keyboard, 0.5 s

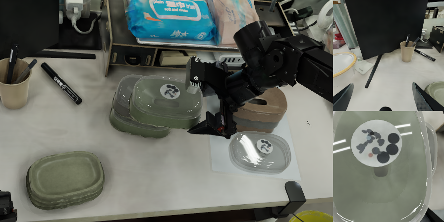R 196 640 528, -55 84 3, 6 0 100, 82. L -195 629 319, -29 13 95, 96 4 29, 88. Camera 772, 17 76 62, 98 -21 0

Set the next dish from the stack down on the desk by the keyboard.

R> d22 f12 s48 q3 l2 x11
